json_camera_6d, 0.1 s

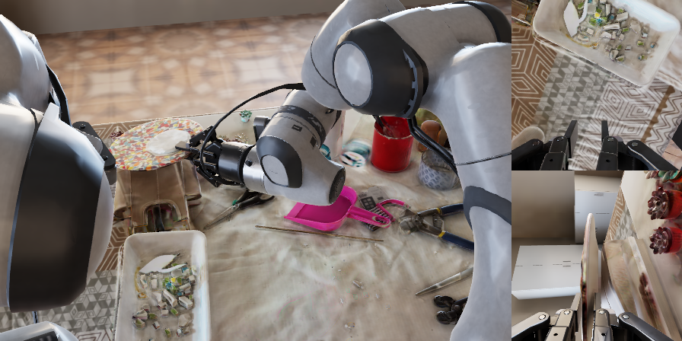R -144 -41 1301, -82 -19 54, 16 83 54, 16. L -294 117 969, 1 77 63, 53 54 -66, 30. Camera 887, 0 -77 -63
{"right": {"position": [-0.144, -0.041, 1.301], "rotation": [0.550, -0.528, 0.647, 0.159, 0.827, 0.539], "gripper": 0.016}, "left": {"position": [-0.294, 0.117, 0.969], "rotation": [0.851, -0.336, 0.403, 0.525, 0.536, -0.661], "gripper": 0.030}}

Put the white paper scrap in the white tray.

{"right": {"position": [-0.143, -0.038, 1.302], "rotation": [0.550, -0.524, 0.650, 0.161, 0.830, 0.533], "gripper": 0.000}, "left": {"position": [-0.294, 0.117, 0.969], "rotation": [0.851, -0.336, 0.403, 0.525, 0.536, -0.661], "gripper": 0.030}}
